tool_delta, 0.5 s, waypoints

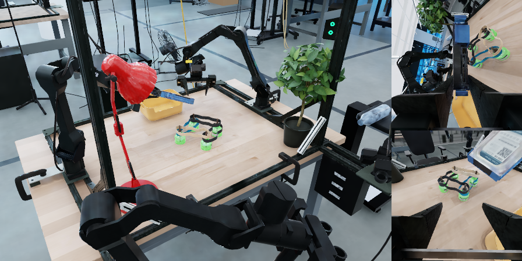R 0 659 1371, 4 53 -85, -100 0 -4, 78. L -168 584 1221, 90 38 23, -24 85 -47, 25. Camera 784, 0 53 85, 100 1 0

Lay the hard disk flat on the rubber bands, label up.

R500500500500500500501 L523527594519528543475
